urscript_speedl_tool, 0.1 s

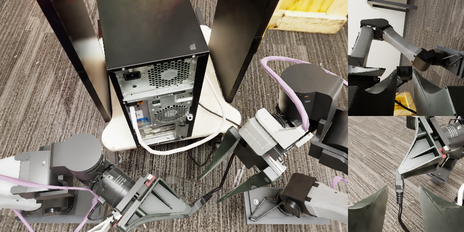R 69 415 69, -81 11 -57, -58 -1 82, 44. L 15 454 30, 81 9 -58, -20 97 -12, 22. Camera 895, 1 90 43, 100 -1 0

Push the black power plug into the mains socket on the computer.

speedl(in_tool([0.002, -0.002, 0.003, 0.00, 0.00, 0.00]), a=5) # right
rq_move(125) # right
speedl(in_tool([0.000, 0.000, 0.000, 0.00, 0.00, 0.00]), a=5) # left
rq_move(255) # left
